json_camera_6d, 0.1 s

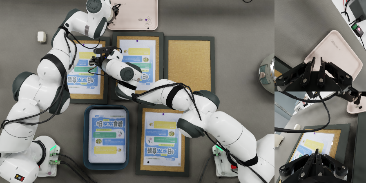R -253 -194 1261, -59 -33 74, 80 -27 53, 0. L -144 -425 1276, 12 -15 98, 69 -70 -19, 26. Camera 1267, 0 -9 -100
{"right": {"position": [-0.253, -0.194, 1.261], "rotation": [-0.022, -0.908, -0.419, 0.804, -0.265, 0.532], "gripper": 0.000}, "left": {"position": [-0.144, -0.425, 1.276], "rotation": [-0.718, -0.696, -0.018, 0.686, -0.702, -0.191], "gripper": 0.026}}

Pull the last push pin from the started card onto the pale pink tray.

{"right": {"position": [-0.252, -0.192, 1.271], "rotation": [-0.026, -0.908, -0.417, 0.807, -0.265, 0.527], "gripper": 0.000}, "left": {"position": [-0.143, -0.427, 1.271], "rotation": [-0.717, -0.696, -0.022, 0.686, -0.701, -0.195], "gripper": 0.026}}
